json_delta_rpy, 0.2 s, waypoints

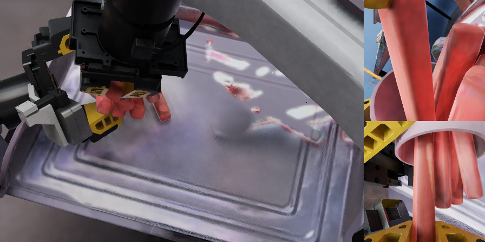R 281 105 411, 2 34 -94, 10 -94 -34, 16. L 342 126 351, 39 -92 -1, -48 -20 -85, 84. Camera -2 0 845, 48 7 -87, 3 -100 -6

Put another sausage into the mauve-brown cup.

{"right": {"position": {"x": 18.5, "y": 2.5, "z": -8.6}, "rotation": {"roll": 0.9, "pitch": -0.4, "yaw": 0.2}, "grip": 0.13}, "left": {"position": {"x": 0.0, "y": 0.1, "z": 0.2}, "grip": 0.78}}
